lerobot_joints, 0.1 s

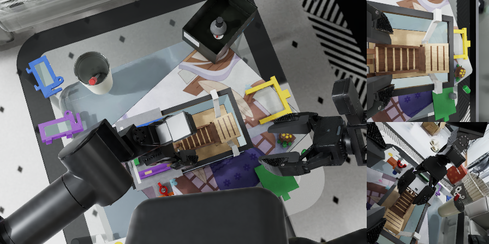R joints -36 -105 91 -137 -73 -8 19, 220 -184 265, 32 79 -52, 64 -58 -50, 74. L joints -37 33 -71 -116 14 56 -33, 299 -56 118, 0 -56 -83, -100 0 0, 48. Camera 130 16 1174, 20 -7 -98, -33 -94 0
{"right_j1.pos": -35.7, "right_j2.pos": -104.8, "right_j3.pos": 90.9, "right_j4.pos": -137.0, "right_j5.pos": -73.3, "right_j6.pos": -8.0, "right_j7.pos": 19.5, "right_grip.pos": 90, "left_j1.pos": -36.5, "left_j2.pos": 33.3, "left_j3.pos": -70.7, "left_j4.pos": -116.4, "left_j5.pos": 14.2, "left_j6.pos": 56.1, "left_j7.pos": -32.7, "left_grip.pos": 58}

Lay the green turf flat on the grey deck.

{"right_j1.pos": -35.7, "right_j2.pos": -104.8, "right_j3.pos": 90.9, "right_j4.pos": -137.0, "right_j5.pos": -73.3, "right_j6.pos": -8.0, "right_j7.pos": 19.5, "right_grip.pos": 90, "left_j1.pos": -37.0, "left_j2.pos": 33.1, "left_j3.pos": -70.7, "left_j4.pos": -115.7, "left_j5.pos": 14.2, "left_j6.pos": 55.7, "left_j7.pos": -33.2, "left_grip.pos": 4}
